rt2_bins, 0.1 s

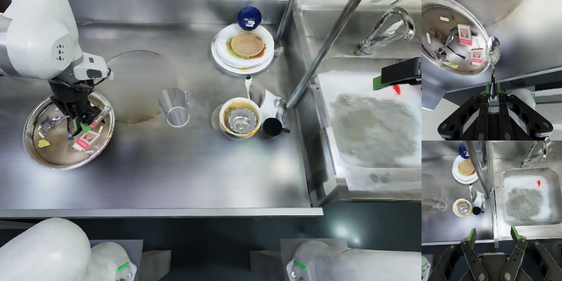R 343 -362 379, 47 1 -89, -2 -100 -2, 88. L 375 367 167, -28 20 -94, -38 -92 -9, 19. Camera 74 3 699, 43 -1 -90, -1 -100 0

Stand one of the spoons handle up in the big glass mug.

0 128 128 128 128 128 128 0 129 119 132 127 132 142 255
